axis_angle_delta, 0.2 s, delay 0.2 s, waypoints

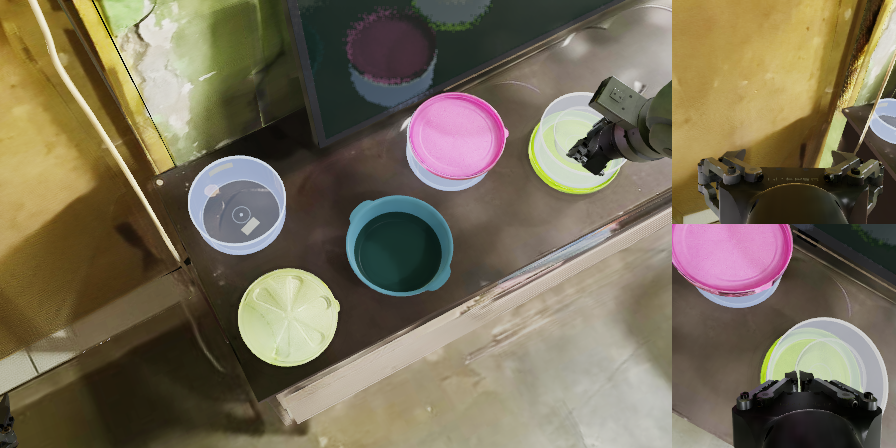R 441 -533 47, 38 1 -92, 49 -85 20, 4. L 419 346 228, 78 -21 -58, -26 -97 0, 102. Camera 108 32 1093, 34 -17 -92, -44 -90 0

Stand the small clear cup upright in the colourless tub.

right position: 0.0 0.0 -0.1; rotation: -0.33 -0.87 -0.35 0.1; gripper: 1.4
